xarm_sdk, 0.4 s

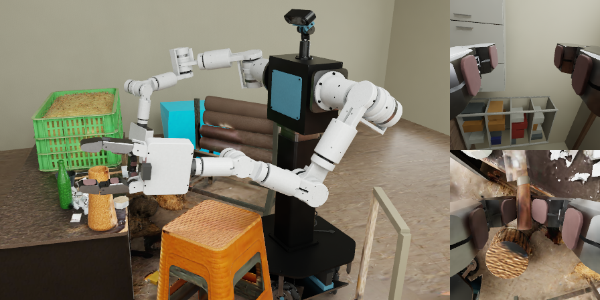R 631 -431 50, 19 2 -98, 18 -98 1, 21. L 968 401 498, 98 -12 13, -13 6 99, 101. Base. Camera 1113 1503 926, -42 -84 -34, -90 45 0
right.set_servo_cartesian([630.8, -431.2, 49.8, 179.1, -11.0, 10.4])
right.set_gripper_position(173)
left.set_servo_cartesian([968.0, 401.2, 498.1, 82.3, 2.6, 83.0])
left.set_gripper_position(842)
base.move(0.0, 0.0, 0.0)

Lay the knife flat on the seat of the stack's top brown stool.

right.set_servo_cartesian([613.8, -431.6, 64.4, 179.3, -11.1, 10.4])
right.set_gripper_position(169)
left.set_servo_cartesian([968.0, 401.0, 498.1, 82.3, 2.6, 83.1])
left.set_gripper_position(843)
base.move(0.0, 0.0, 0.1)
